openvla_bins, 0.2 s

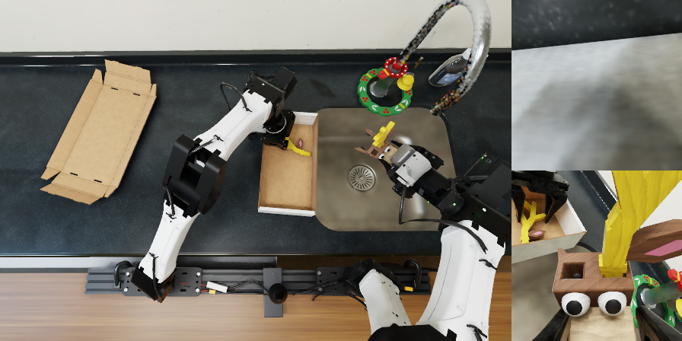R 298 -35 616, -46 -59 67, 52 -78 -34, 42. L 90 -92 815, 38 34 86, 29 -93 24, 54. Camera 780, -1 -26 -96

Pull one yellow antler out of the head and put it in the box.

128 128 128 128 128 128 93 129 129 127 126 129 127 127
